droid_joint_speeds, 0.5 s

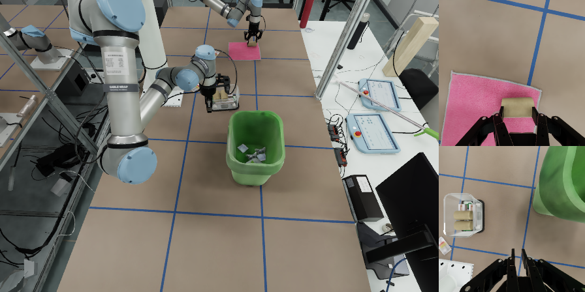R joints 37 -86 134 -99 114 54, 327 -343 205, 0 0 -100, 14 -99 0, 20. L joints -59 -108 -75 -117 -128 -144, 584 543 27, 0 0 -100, 98 21 0, 61. Camera 425 -1125 1021, -4 57 -82, 100 5 -1

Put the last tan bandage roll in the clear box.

[0.00, 0.00, 0.00, 0.00, 0.00, 0.00, 0.77, -0.05, 0.02, -0.12, 0.13, -0.02, 0.06, 0.43]
